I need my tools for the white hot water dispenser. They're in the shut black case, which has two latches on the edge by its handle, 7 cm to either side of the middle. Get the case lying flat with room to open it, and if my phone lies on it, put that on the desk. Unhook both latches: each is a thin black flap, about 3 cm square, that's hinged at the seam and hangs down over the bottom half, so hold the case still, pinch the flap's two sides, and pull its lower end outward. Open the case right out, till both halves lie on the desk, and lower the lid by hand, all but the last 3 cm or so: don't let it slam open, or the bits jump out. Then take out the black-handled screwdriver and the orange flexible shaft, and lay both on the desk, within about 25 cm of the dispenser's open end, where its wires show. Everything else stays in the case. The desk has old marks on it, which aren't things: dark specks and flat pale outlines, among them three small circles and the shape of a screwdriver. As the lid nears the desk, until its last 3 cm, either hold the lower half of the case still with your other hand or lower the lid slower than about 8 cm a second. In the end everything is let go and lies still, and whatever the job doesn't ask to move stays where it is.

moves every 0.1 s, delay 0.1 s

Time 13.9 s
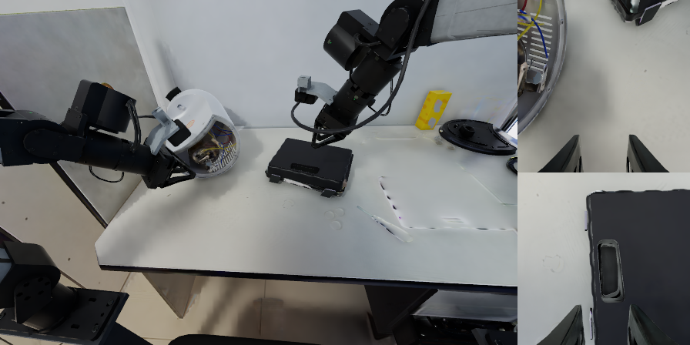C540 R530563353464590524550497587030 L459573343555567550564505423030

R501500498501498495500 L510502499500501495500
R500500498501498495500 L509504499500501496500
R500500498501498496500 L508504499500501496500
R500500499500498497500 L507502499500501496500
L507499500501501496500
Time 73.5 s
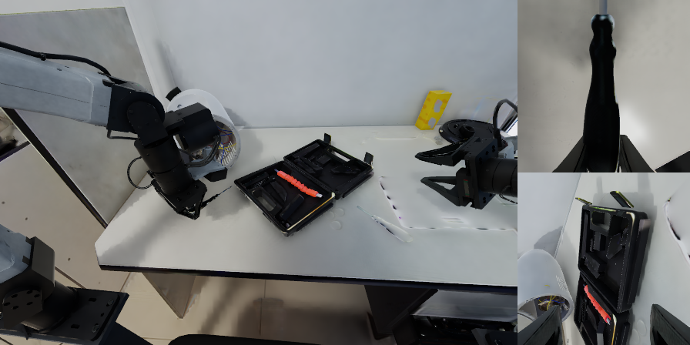C540 R581569333457546577535588468056 L460591325503600509572504430019

L503515502502512495490
L506515503502507495490
L507514503501505495490
L506514502500503496490
L505512501500503497490
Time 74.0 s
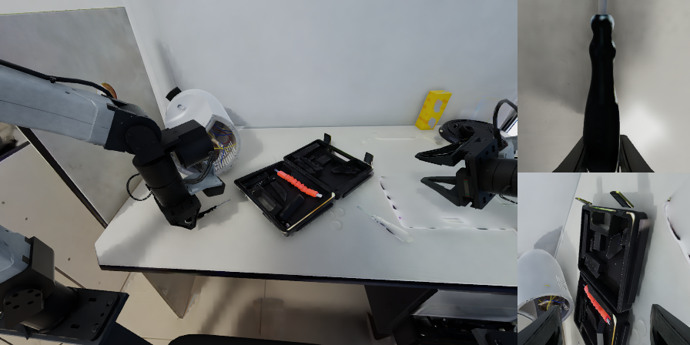C540 R581569333457546577535588468056 L458598324504599509563504422019

L505510501500502497490
L505508500500502497490
L504509500499502497490
L503509500499502497490
L503507499499502497490
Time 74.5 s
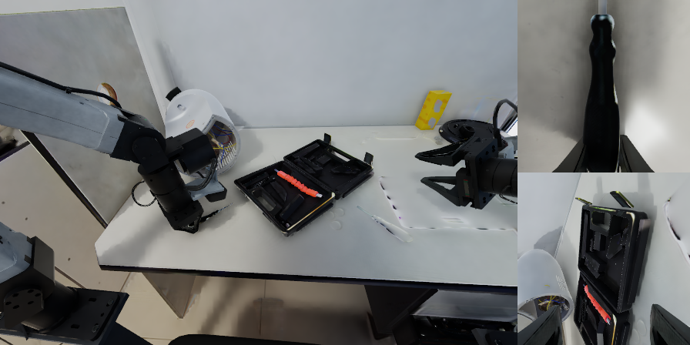C540 R581569333457546577535588468056 L458602325505599509562505422019

L504504499499502497490
L502504498
L502504498
L502504498
L502504498
L502504498
L502504498
L502504498
L501501499499501498514
L501498500499501498510
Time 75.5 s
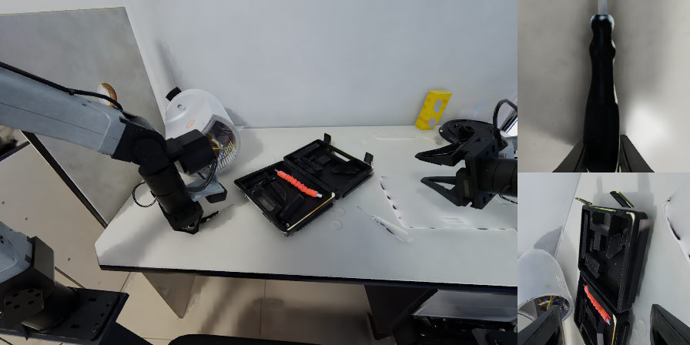C540 R581569333457546577535588468056 L458602325505599509561504421020

L501489500499501498508
L502480499
L508463503498496499500
L516446508499491499500
L525449514499483499500
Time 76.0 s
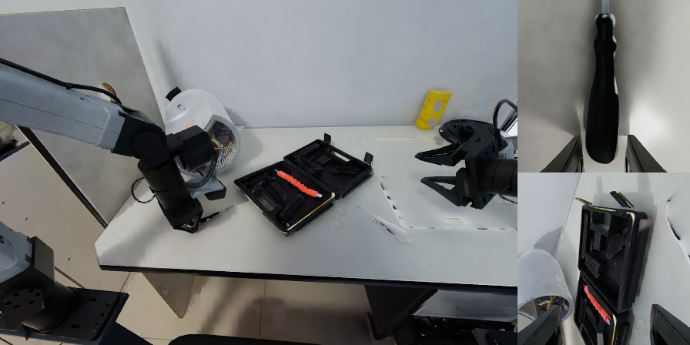C540 R581569333457546577535588468056 L459598326504600508562504422029

L525464514497477501500
L522485511495472505500
L522494509494471506500
L524493512497470504500
L526491515500469503500
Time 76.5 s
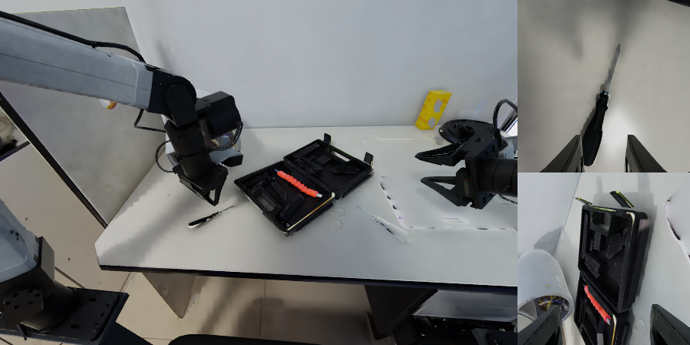C540 R581569333457546577535588468056 L471588335502600508581503441029

L526491517501468502500
L526492517502468502500
L526493516502468501500
L525493517503468501500
L525493517503469500500
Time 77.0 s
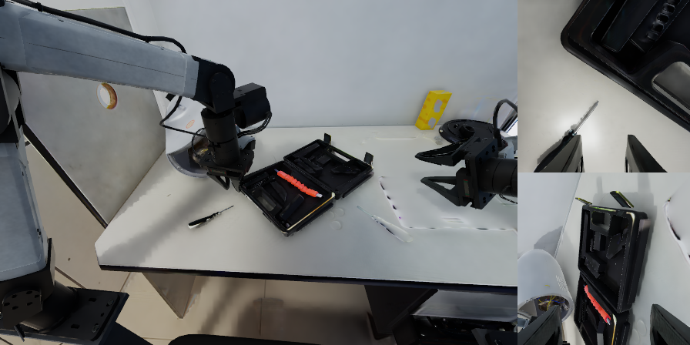C540 R581569333457546577535588468056 L483587344498600509596504474029

L525494517503469500500
L524494516504469499500
L524495516504469498500
L523495515504469497500
L524495516504469497500
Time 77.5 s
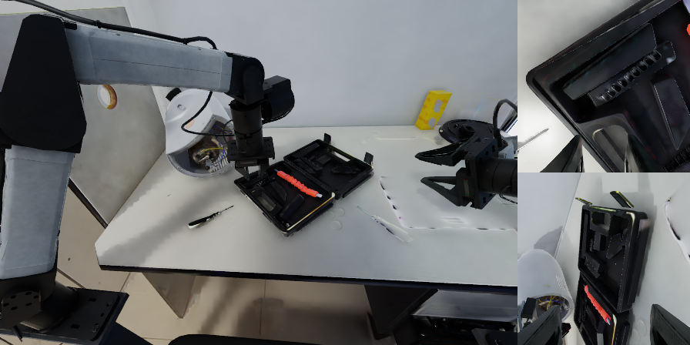C540 R581569333457546577535588468056 L495586353498599513600500509029

L523495516504470496500
L523496515504471495500
L512497508503478497500
L511497507502480497500
L510497507502481497500
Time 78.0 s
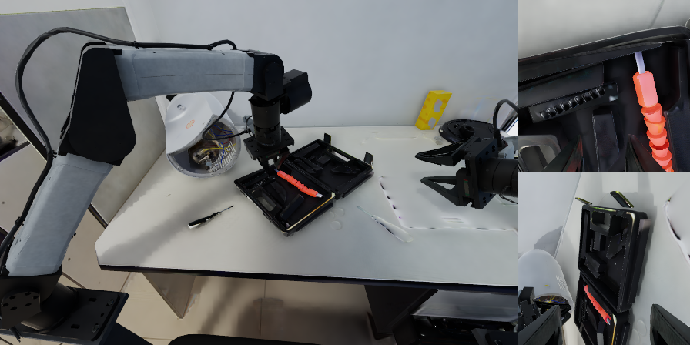C540 R581569333457546577535588468056 L504586360501598518591492540029

L514496509503482496500
L508497505502487498500
L506498503502489499500
L505498502501490499500
L506498503502490498500
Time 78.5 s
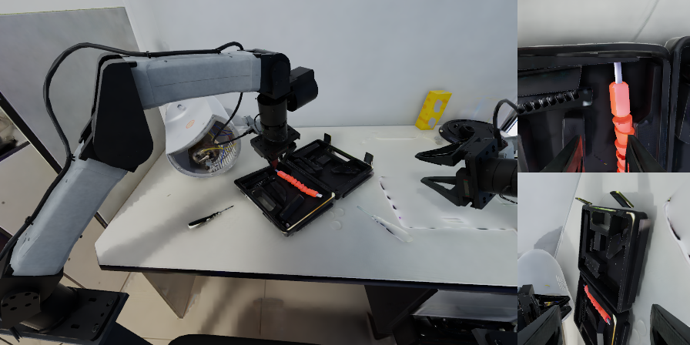C540 R581569333457546577535588468056 L508586363504598521583485555029

L506498503502490498500
L506498503502491499500
L508498504502491498500
L505498502501493499500
L500499499501495501500
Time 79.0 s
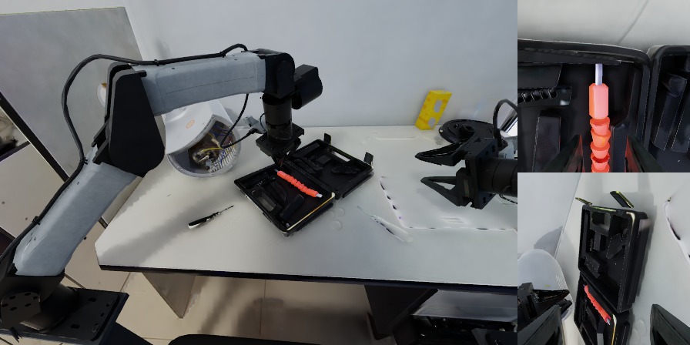C540 R581569333457546577535588468056 L511585365506597523576481562029

L499499498501497501500
L499499498
L499499498
L499499498
L499499498
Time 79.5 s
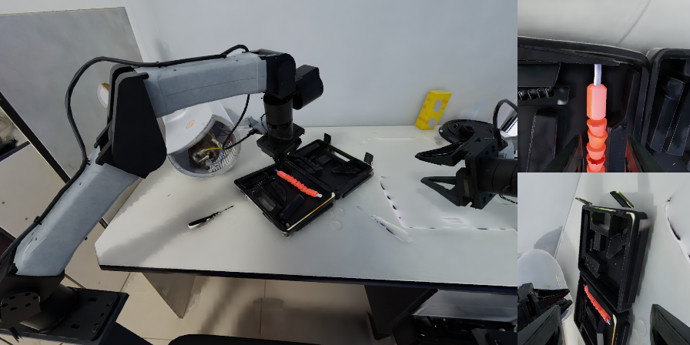C540 R581569333457546577535588468056 L512585365506597524574480565029

L498499498
L498499499
L498499500
L498499500
hold
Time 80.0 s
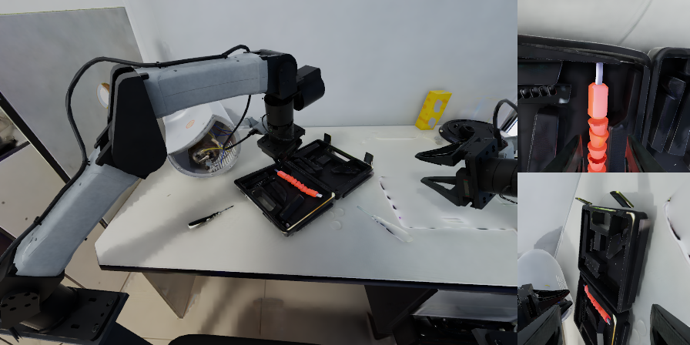C540 R581569333457546577535588468056 L512585365504597524574481565029

hold
hold
L500510503498502502500
L501519505497504504500
L501526506496505505500
L500524502496505505500
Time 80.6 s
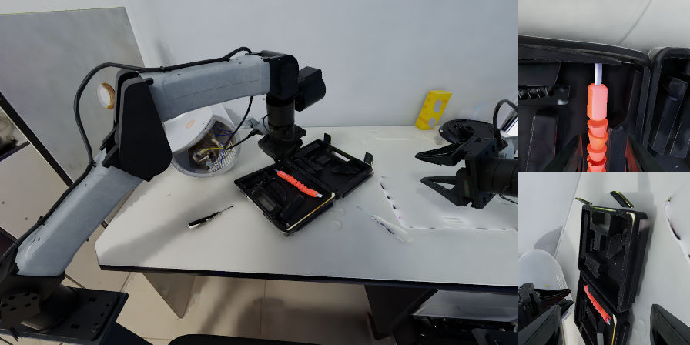C540 R581569333457546577535588468056 L512587366504597524574482564029

L497522501496504504500
L498515503498503501500
L500513505
L501514505
L504508506
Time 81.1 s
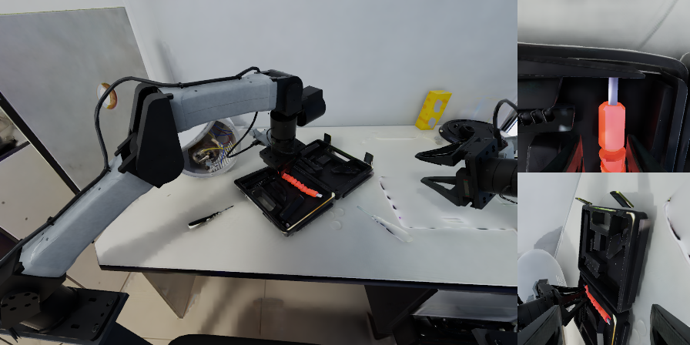C540 R581569333457546577535588468056 L511596365498598520577489563029

L505505507501501497500
L504506506
L504506506
L502507505
L501507504
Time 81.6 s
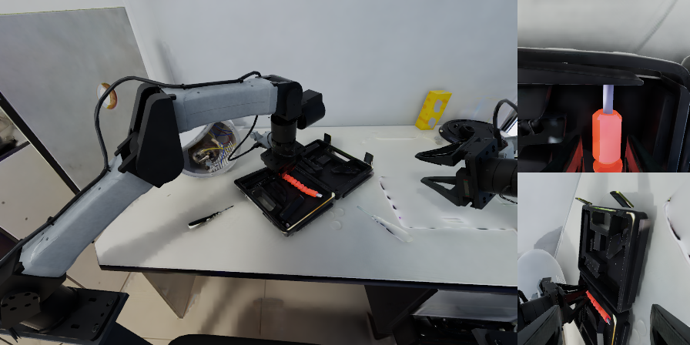C540 R581569333457546577535588468056 L512598366499598521577488562029

L502506504
L503502504
L503502504
L503502504
L503502504
L503502504
L503502504
L502501503500501498472
L501501501500501498472
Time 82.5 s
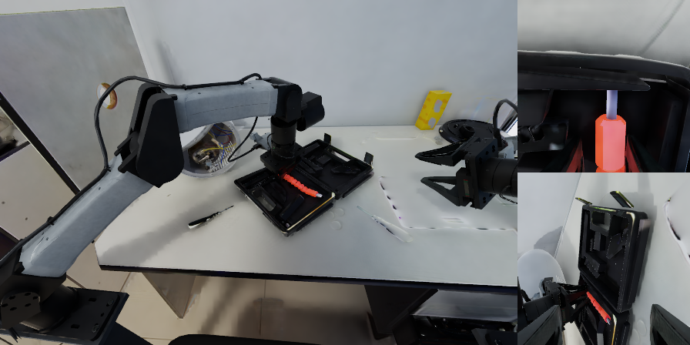C540 R581569333457546577535588468056 L512599366499598521577488562023

L499501499499501499484
L499501499499501499484
L499501499498501499484
L499501499
hold
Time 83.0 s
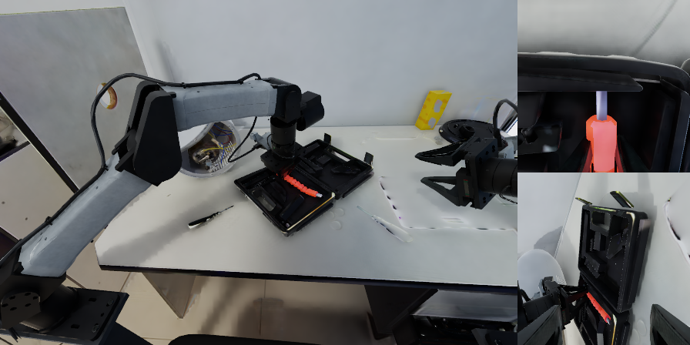C540 R581569333457546577535588468056 L512599367500598522577486562017

hold
hold
L499501499
L499501499
hold
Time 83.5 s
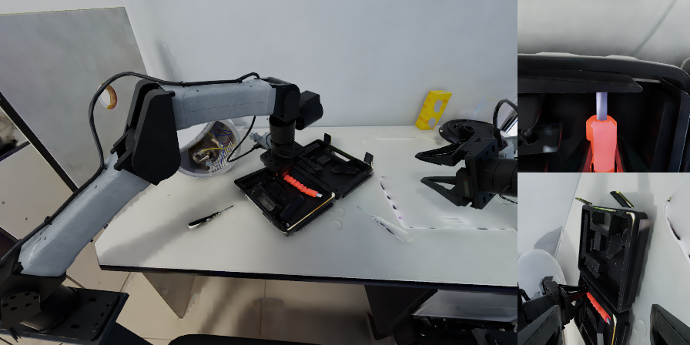C540 R581569333457546577535588468056 L512599367501598520578486561017

hold
hold
L499501499
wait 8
L500492498
L501484498501500500490
L502474497502500499490
L505467498503500497490
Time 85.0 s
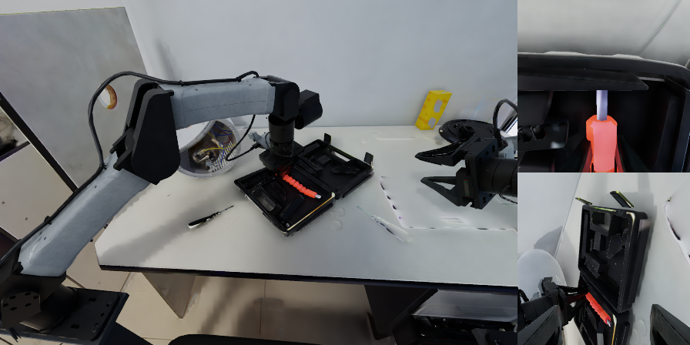C540 R581569333457546577535588468056 L511598366500598519578488562016

L506450497506500494490
L507433497508501491490
L499436493507509494490
L494437491507516497490
L488449490506522500490
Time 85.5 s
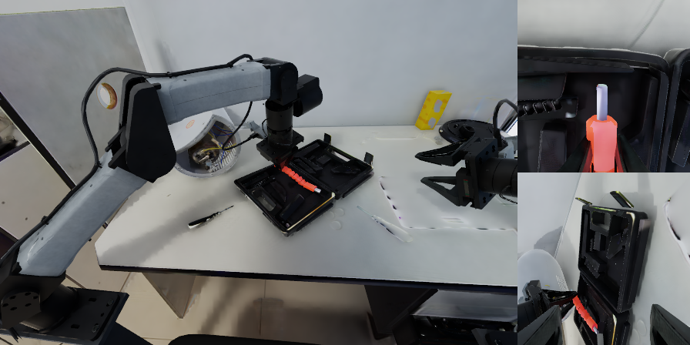C540 R581569333457546577535588468056 L510588365502598520580486559016

L485465489504525504490
L483479490503527506490
L485484493502528506490
L485483494502528505490
L487479496503528502490
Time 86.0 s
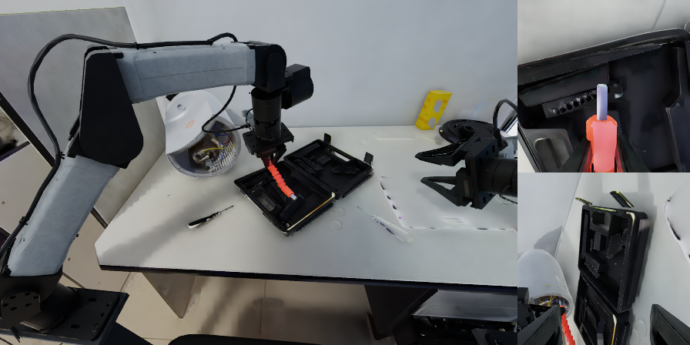C540 R581569333457546577535588468056 L502583359497598517594497533016

L485478497503528502490
L485478498503528501490
L487480499503529500490
L486483498502529500490
L485484498502529500490
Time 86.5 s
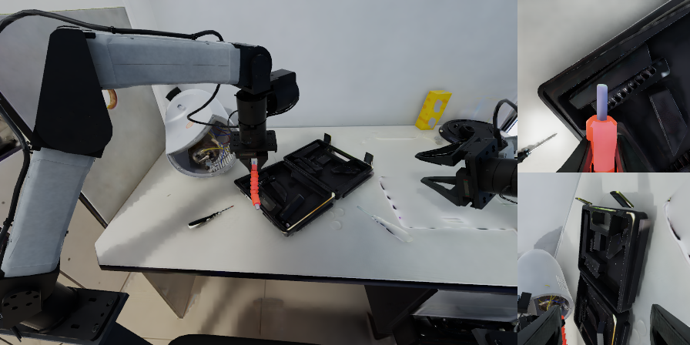C540 R581569333457546577535588468056 L493584355493599513600507500016

L485484499502529499490
L483484499501529498490
L482485499501529497490
L481486499501530495490
L480487498501530494490
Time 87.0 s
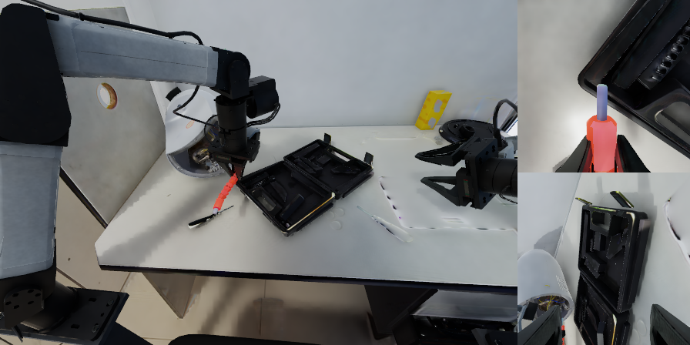C540 R581569333457546577535588468056 L482585351491599508594511467016

L479488499501531492490
L479489500502531491490
L478491500503531490490
L479493500504531489490
L479498500506531488490
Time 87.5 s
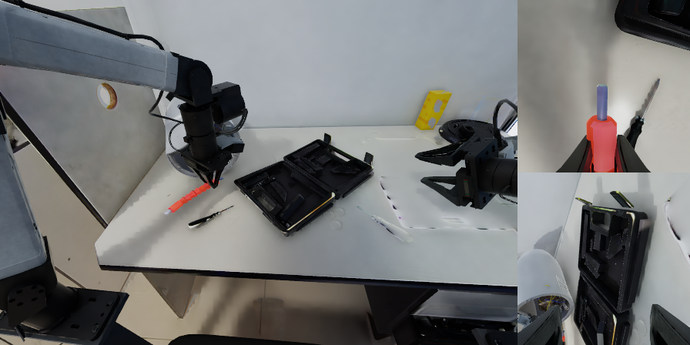C540 R581569333457546577535588468056 L467587346496600504578506438016

L480502501507531487490
L492498505508523489490
L503503510508517490490
L512507513509512490490
L510512511508509491490
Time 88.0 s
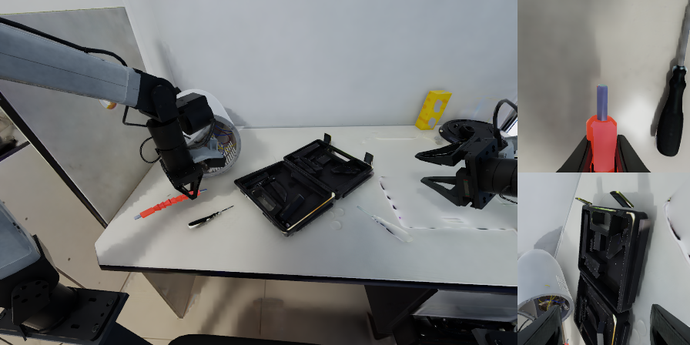C540 R581569333457546577535588468056 L457593342503600503559501419016

L509509510507507492490
L511504514508505492490
L513498515508503493490
L513497514507502493490
L513497513506501494490
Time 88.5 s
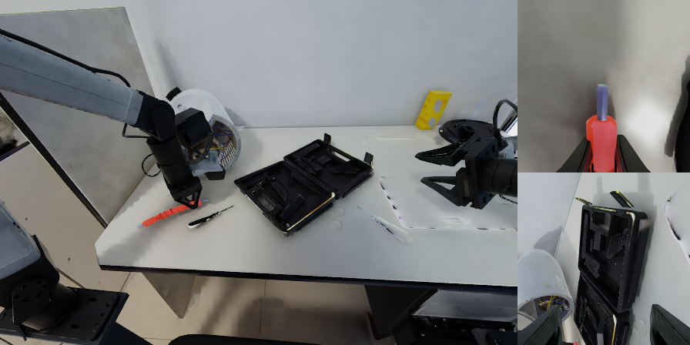C540 R581569333457546577535588468056 L456600341506600504553500415016

L511499511505501495490
L511501510504501495490
L510503510504501496490
L510503510504501496490
L510501510504500496490
